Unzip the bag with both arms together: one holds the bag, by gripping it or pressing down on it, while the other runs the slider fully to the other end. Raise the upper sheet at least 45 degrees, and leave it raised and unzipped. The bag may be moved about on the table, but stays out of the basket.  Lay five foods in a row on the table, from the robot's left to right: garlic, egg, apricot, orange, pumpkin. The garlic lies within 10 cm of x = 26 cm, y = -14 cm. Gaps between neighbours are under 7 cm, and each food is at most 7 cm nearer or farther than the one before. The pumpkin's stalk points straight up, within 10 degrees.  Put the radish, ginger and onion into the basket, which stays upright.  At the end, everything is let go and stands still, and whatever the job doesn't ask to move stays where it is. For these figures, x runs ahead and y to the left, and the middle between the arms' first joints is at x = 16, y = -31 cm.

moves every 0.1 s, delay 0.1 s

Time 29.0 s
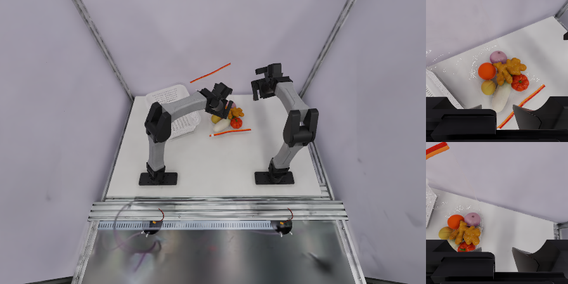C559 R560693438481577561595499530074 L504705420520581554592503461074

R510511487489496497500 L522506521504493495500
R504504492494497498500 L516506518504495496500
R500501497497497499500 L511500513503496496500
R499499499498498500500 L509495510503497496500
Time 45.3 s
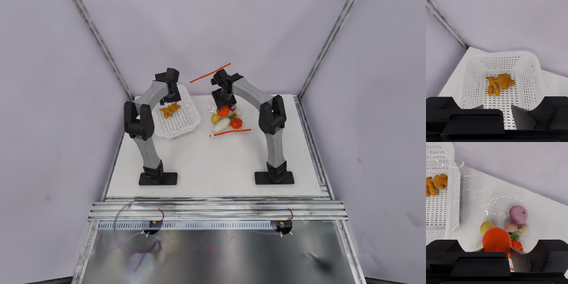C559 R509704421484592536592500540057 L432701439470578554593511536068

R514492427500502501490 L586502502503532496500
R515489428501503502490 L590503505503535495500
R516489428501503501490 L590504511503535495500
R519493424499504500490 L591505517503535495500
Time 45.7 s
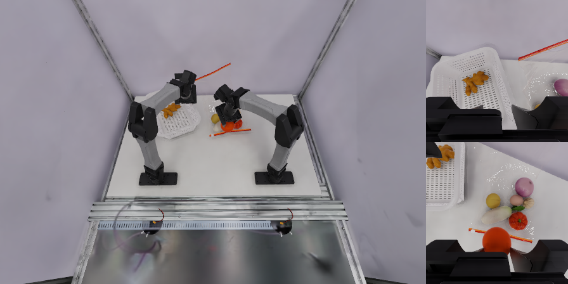C559 R514702395485593534591500541057 L459699438492577563600506504068

R520498427497504499490 L592510523502536496500
R520502432496505498490 L592513523501536497500
R518511448497505498490 L591513526501536497500
R515518460498505498490 L590512526501537497500
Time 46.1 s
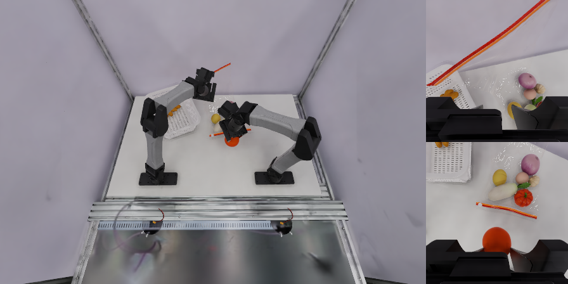C559 R519702372485594531590500543057 L488698445518574564596502471068

R512528474499506498490 L583514524501534498500
R508533483500505499490 L574519519500532500500
R502536491501504502490 L554533512497524502500
R497536497502503504490 L537546507495518504500
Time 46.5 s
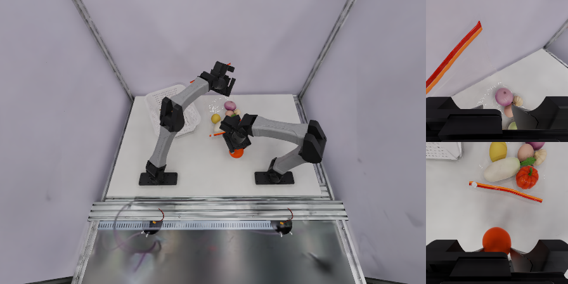C559 R525714364493596528591495540057 L513695456541567562584500445068

R492529500503502506490 L520552502493511506500
R489522502504502507490 L512551501493507506500
R488511504504501507490 L506540499494505505500
R489504505503501506490 L504529497496504503500
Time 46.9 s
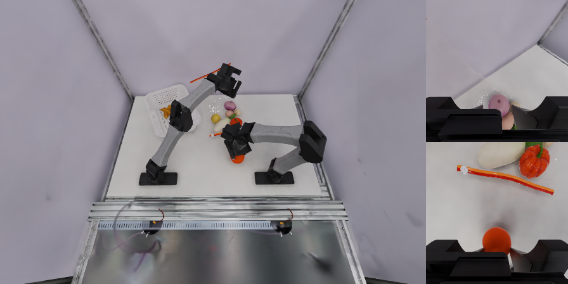C559 R525722362492596528592496539056 L518705458542570557580500440068

R491501505503501505490 L504521497497504502500
R491501505503501505490 L504519497497504502500
R492501504502501504490 L504518498497504502500
R493502503502501503490 L504518498498504502500
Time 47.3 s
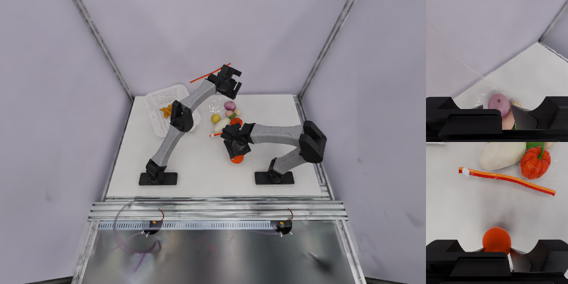C559 R524722363491595529592497539056 L518705458542571556580500440068

R494501503502501503490 L504519498497504502500
R495501502501501503490 L503523497497503503500
R496502502 L503523497497503503500
R497502502 L503523497497503503500
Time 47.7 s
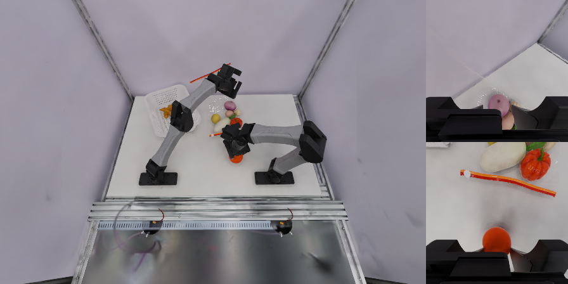C559 R523722363490595530592497539056 L518704458543570557580500440068

R497502501 L503523497497503503500
R498502501 L503523497497503503500
R498502501 L503523498497503502500
R498502501 L502521498497502502500
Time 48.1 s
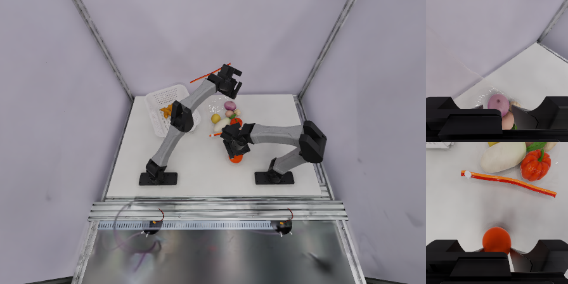C559 R523722363490595530592498539056 L518706458543571556579500439068

R498502501 L501516499498502501500
R498502501 L501507501
R498502501 L502502502
R498501501 L502498503
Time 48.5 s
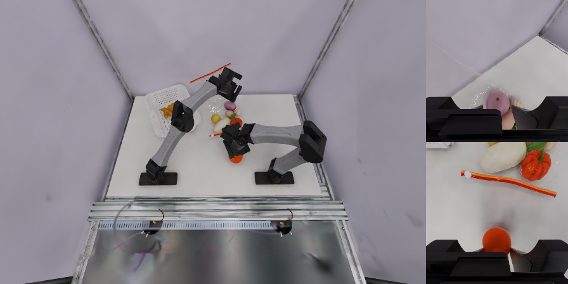C559 R523722363490595530592498539056 L518711457542574553578500438068

R498501501 L502497503
R498501501 L502497503
R498501501 L502497503
R498501501 L502497503
R498501501 L501497503
R498501500 L501497503
R498501500 L502498503
R498501500500500501519 L502508503
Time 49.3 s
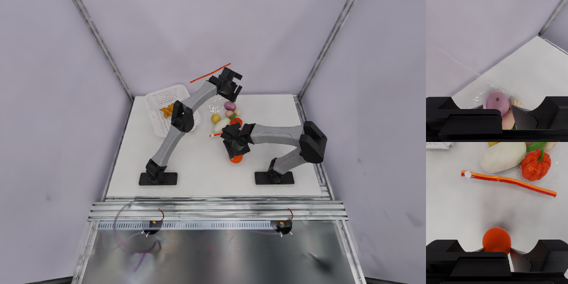C559 R523722363489595531592498539056 L518711457542574553578500437068

R498501500500500501519 L502519503
R497501500500500501517 L502528502
L503521502
R501488497 L507504507506500495500
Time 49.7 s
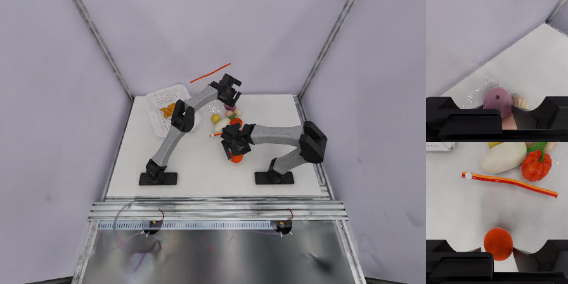C559 R522723364488594531592499538075 L517724455540577550578500437069

R504477494 L507501508506500495500
R505467491 L505507507504500496500
R504459490 L504513505503500497500
R504463490 L500517501
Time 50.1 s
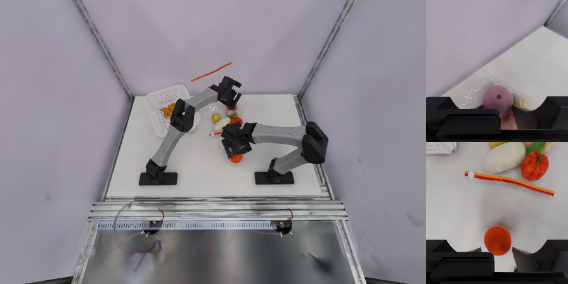C559 R522717362486594531593501538074 L519725457543573553578500437069

R508471490 L497522498
R510482492499500496500 L496521496
R510488494499500496500 L496521496497500502500
R507491497500500497500 L496521496496500503500
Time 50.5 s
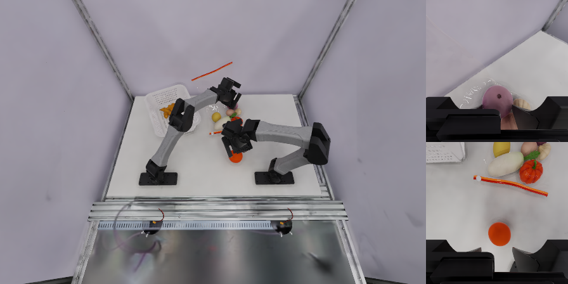C559 R523712361487594531593500538074 L520725458545570556578500437069

R505490498 L495521495496500503500
R503490499 L495521495496500503470
R503490499 L495521495496500503470
R502490499 L496521495496500503472
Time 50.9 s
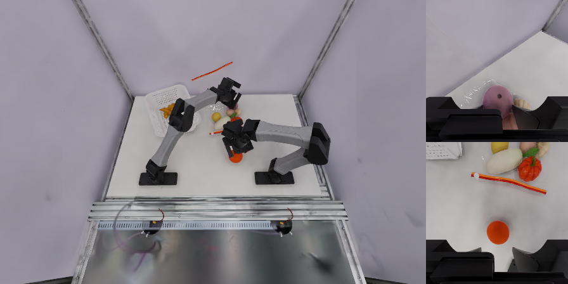C559 R524712360488595530593500537074 L519725458545570556578500437067

R502490500 L496521495496500503473
R502490500 L496521495496500503473
R502490500 L496521495496500503490
R502490500 L496521495496500503490
R502490500 L496520495496500503490
R501491500 L496520495496500503490
R501494499 L494504493497500502490
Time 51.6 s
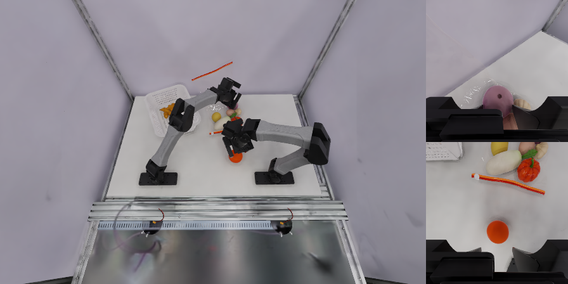C559 R524710360488594531593500537074 L519725458545570556578500437066

R502498499 L493488492498500500490
R502500499 L491464490500500499490
L489441488502500498490
L488419488504500496475
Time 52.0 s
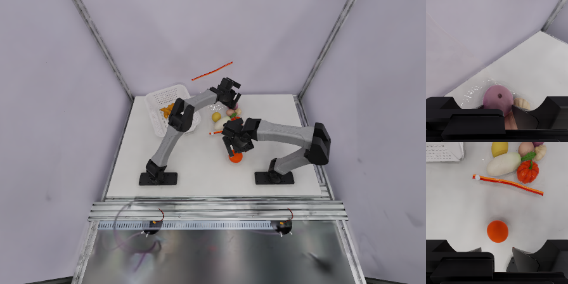C559 R524709360488594531593499538074 L518724456544571555578500437062

L490398491508499493478
L489386493511499491478
L487383494512498490478
L472396489509496492490
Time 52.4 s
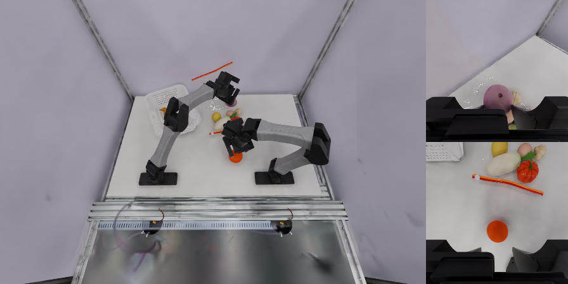C559 R524709360489594531593499538074 L515705453546569556578500437061

L457413483505493495490
R501499515498498499495 L435438475500490499490
R502498530497496498495 L417459471495486502490
R503496554494493496500 L406473474494484503490
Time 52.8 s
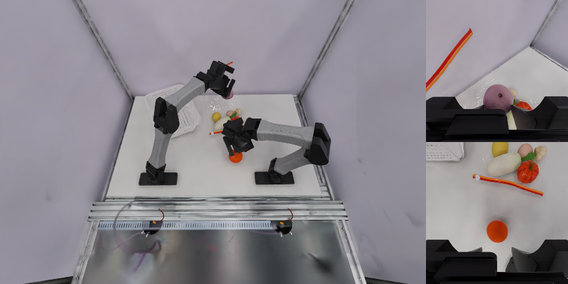C559 R525708363489595531593499537067 L501689445543569558580500441061

R502497569492489495500 L405476479495483503490
R501498577490485495500 L408475488499483500490
R502499578489482496500 L411473494502484499490
R503499576489480496500 L423478498505486498490
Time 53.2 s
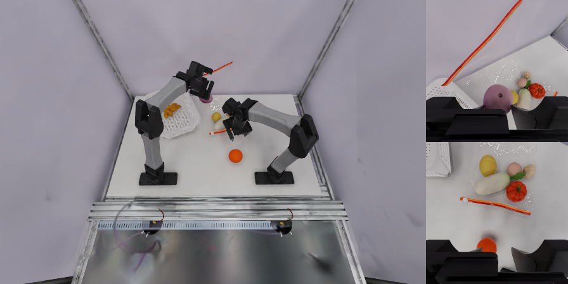C559 R525706389494597524591496540070 L471690440528577558590500456061

R505499574488480495500 L436484500506490497490
R507500566488481495500 L455493500507494497490
R508502559487483495500 L469497503509497497490
R510510539486486495500 L479501505510499496490
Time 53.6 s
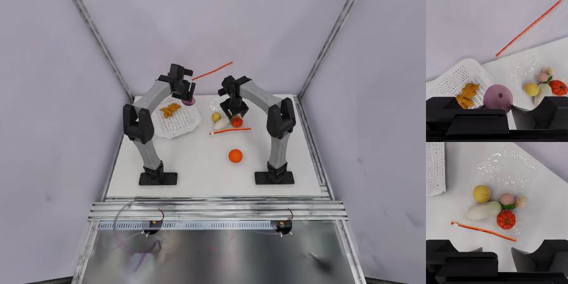C559 R524704416495598517585495553070 L451696438520580557595500468061

R510517523484489494500 L483503507511500496490
R510525503483493494500 L486505509513501496490
R508528494483495494500 L487508511514500496490
R507522491487497496500 L489509512514501496490
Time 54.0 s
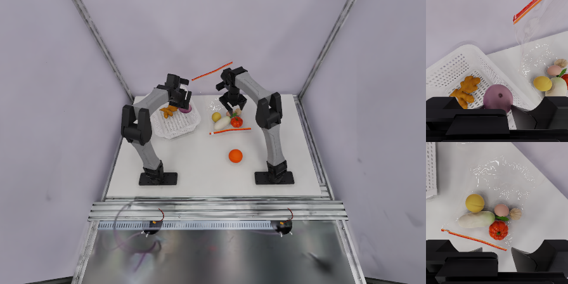C559 R525708423500600506580496560070 L446710434520581555595499468061

R506514494491499498500 L490509515514501496490
R503508497495499500500 L490507518515501496490
R502507500497500501500 L491509519515500497490
R502508501497500501500 L493505519514500497490
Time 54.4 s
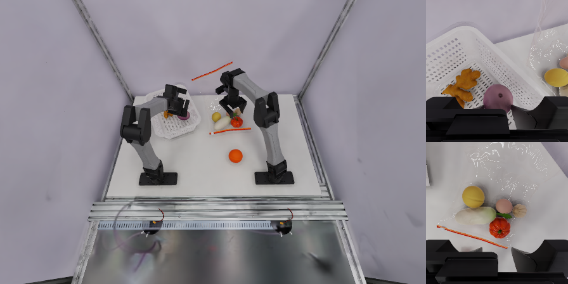C559 R526709422502600501579497561070 L442722433521579557595498468061

R502508500497500501500 L495502519512500497490
R502508501497500501500 L497495517510500498490
R502508501497500501500 L497497510506500499494
R502508501497500501500 L500491509506501499511
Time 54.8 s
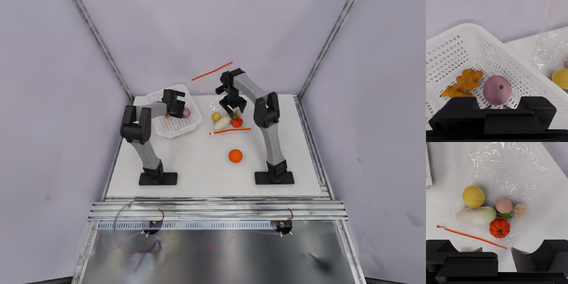C559 R526709422502600501579497561070 L440726434522577560595499468041

R502508501497500501500 L500485511507501499500
R502508501497500501500 L500484512507500499500
R502508501 L500484511506500499500
R501507500 L499485510506500499500
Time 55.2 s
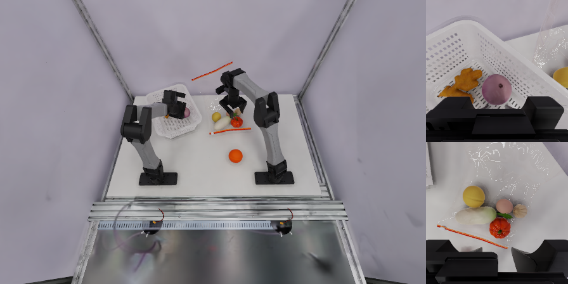C559 R527710422502600500579499561070 L441726435522576561594499467038

R500505500 L499485510506500499500
R499503500 L500485510506500499500
R500503500 L499485510506500499500
R500503500 L499485510506500499500
R500503500 L499485510506500499500
R500503500 L499485510506499499500
R500503500 L499485510506499499500
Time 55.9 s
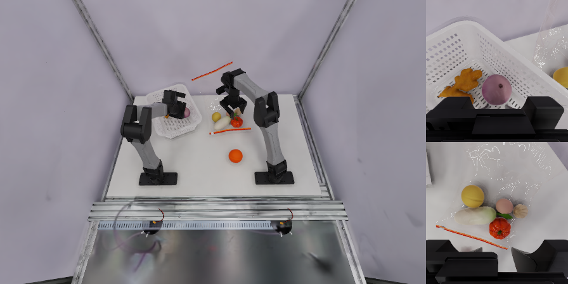C559 R527711422501600499579499561070 L441726435522576561594499467038

R500503500 L499486509505499499500
R500502500 L499486508505499499500
L499486508505499499500
L499486508505499499500
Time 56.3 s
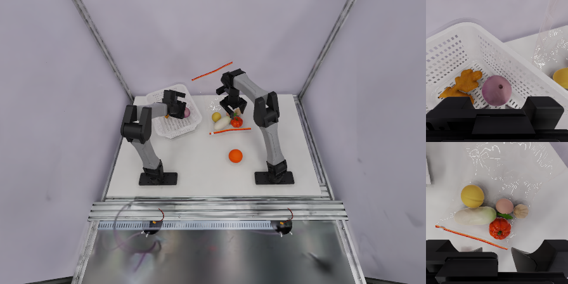C559 R527711422502600499579500561070 L441726435522575562594499467038

L499487508505499499500
L499487507505499499500
L499487507504499499500
L499487507504499499500
L499487507504499499500
L499487507504499499500
L499487507504499499500
R500502505500501500500 L499487507504499499500
R501504510 L499487507504499499500
R501505512500502500500 L499487507504499499500
R502503511 L500487507504500499500
R501500506 L500475502504500499500
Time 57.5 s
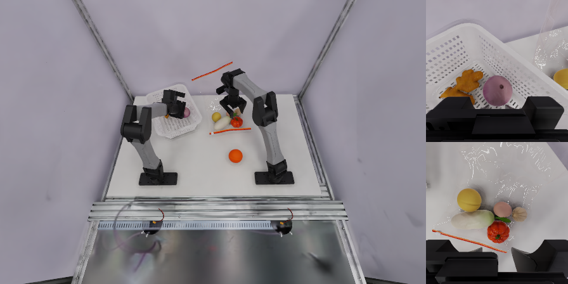C559 R527714425502600498580500560070 L440725436522575563594499467038

R500497502 L500465496503500499500
R500508500 L500453489
R500520499 L499448483
R500530499 L499455480
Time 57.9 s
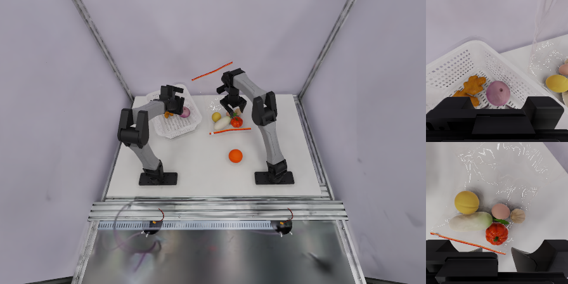C559 R527716426502600498580500560070 L440710437523569568595501467038

R500534500 L498466476495500501500
R498528504503500501500 L498482476492500501500
R496524506504500502500 L498492477491500501500
R496519507504500502500 L499501482492500501500
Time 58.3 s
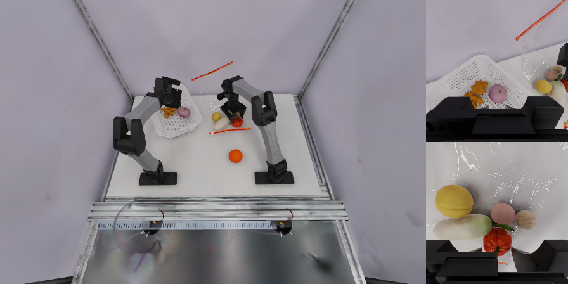C559 R528726424503600496580500560070 L440698434523568569595501467038

R497518506504500501500 L500504486493500501500
R497515505503500501500 L501505489495500501500
R497514505503500501500 L501503492496500500500
R497514505 L501502494497500500500
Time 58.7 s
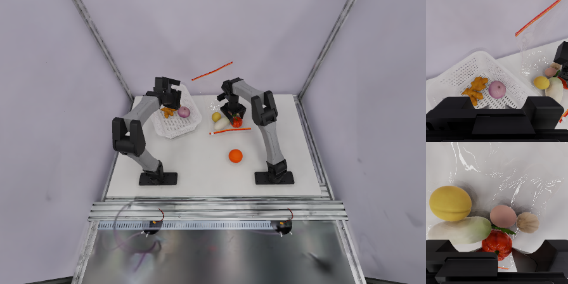C559 R528727424503600496580500560070 L439699431523571567595500467038

R497514505 L501501495
R497514505503500501471 L501501495
R497513505503500501471 L501501495
R497513505503500501475 L502501495
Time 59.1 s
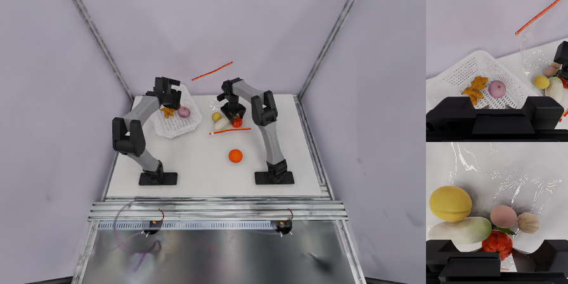C559 R528727424502600497580500560065 L439699431523571566595500467038

R498513505502500500476 L502501495
R498513505502500500476 L502501495
R498513505502500500476 L501501495
R498513505 L501501495
R498513505 L501501495
R498513505 L502501495
R498513505 L502501495
R498497505504500501490 L502500496
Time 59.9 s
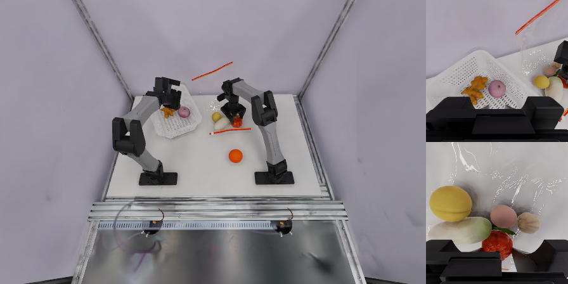C559 R528727424502600497580500560065 L439699431523572566595500467038

R498481505506500502490 L501500497
R499461502507500503490 L501500497
R500441499509500503490 L501500497
R505434482509500504490 L517500498497503501532
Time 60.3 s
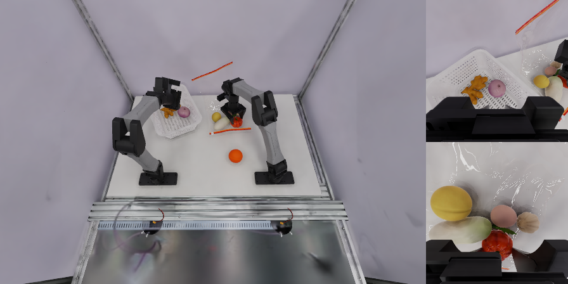C559 R528724424502600497580500560065 L439699431523572566595500467038

R510434466509500503490 L533500498496506502532
R520454439504500501490 L558501500494510503520
R524476422 L573508500491512505500
R525492414497500498490 L579515498488512506500
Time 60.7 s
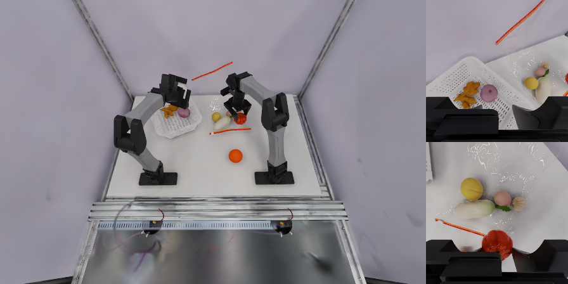C559 R534708409499600502580499559065 L456695432531572562590500455070

R522495417499501499490 L578518496487511508500
R519494425502501500490 L575517496487510509500
R519493427503502501490 L574516496487510509500
R515499439502502501490 L569519496488509510500
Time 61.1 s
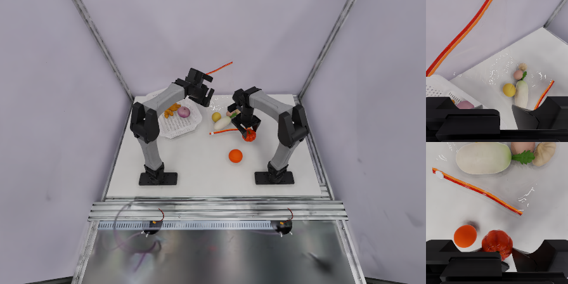C559 R543708382501600498580500561065 L486695434538578551580500440070

R514507449 L564523494488509510500
R510519464 L548536493489506510500
R506528474 L534547493489504510500
R501535486 L518558494491501510500
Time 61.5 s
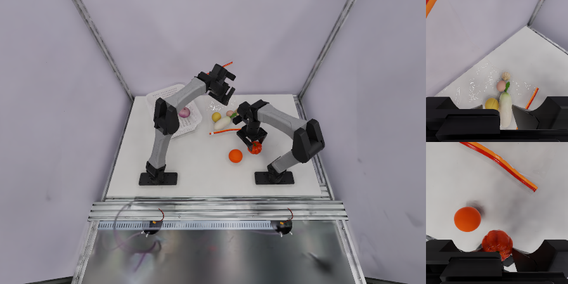C559 R548713367503600496580500560065 L508698435541581542573499431070

R498539494504501502490 L512561498493499508500
R495533500505501503490 L507553500495498506500
R494527503506500503490 L507544502497498504500
R493515505506500503490 L505533503499498503500
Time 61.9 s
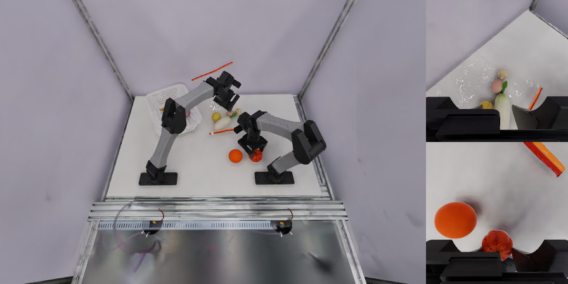C559 R549724364504600496581500559065 L511709435537585537573498431070

R494509504504500502490 L503527501499498503500
R496504503503500501490 L501523500499498503500
R497502501 L501522498498498504500
R499501500 L500523497498499504500
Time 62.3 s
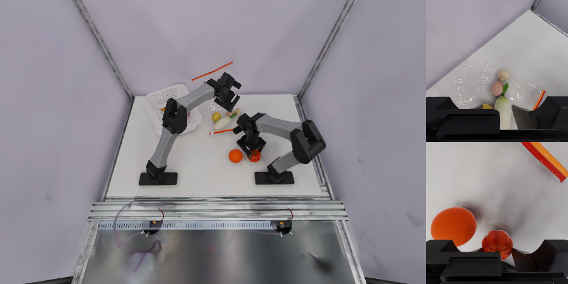C559 R548726365502600498580500559065 L512711436538584539573498432070

R499501499 L500523497498499504500
L500522497497499504500
L500522497497499504500
L500522496497499504500
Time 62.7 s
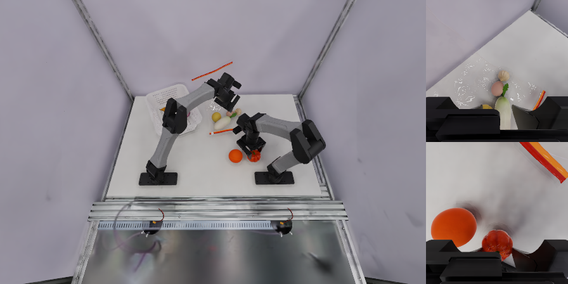C559 R548726365502600498580500559065 L512711436538584539573499432070

L500522497497499504500
L500522497497499504500
L500522496497499504500
L500522496497499504500
